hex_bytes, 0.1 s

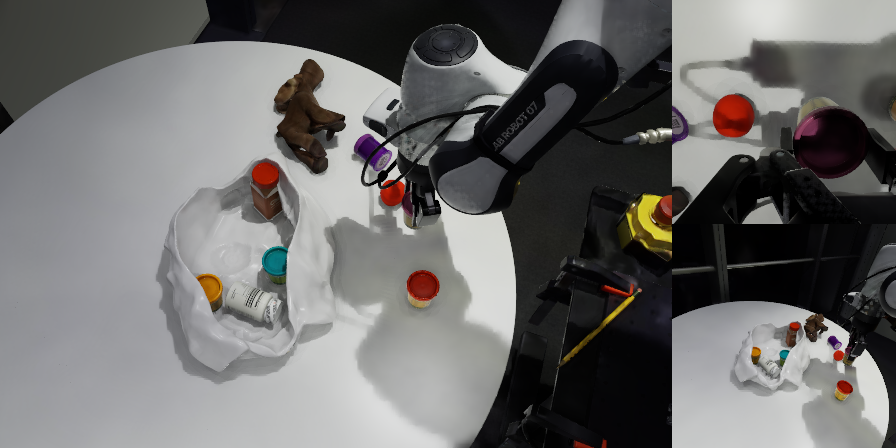R 124 860 517, 1 100 0, 16 0 -99, 51. Camera 972, 0 87 49, 100 0 0

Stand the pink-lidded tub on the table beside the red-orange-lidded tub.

88F811862800800800E04
